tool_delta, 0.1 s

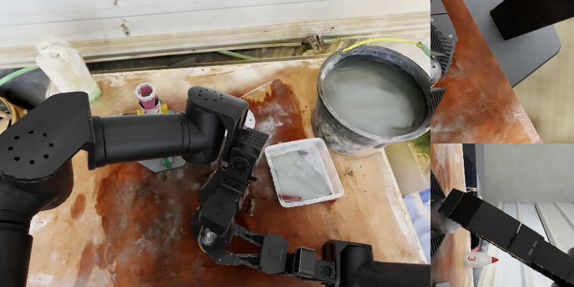R -15 679 88, -97 -2 24, 24 0 97, 35. L -17 645 84, -23 87 -44, -89 0 46, 36. Camera 761, 0 90 44, 100 0 0

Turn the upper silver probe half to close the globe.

R500500500500500500465 L500500500500500500496
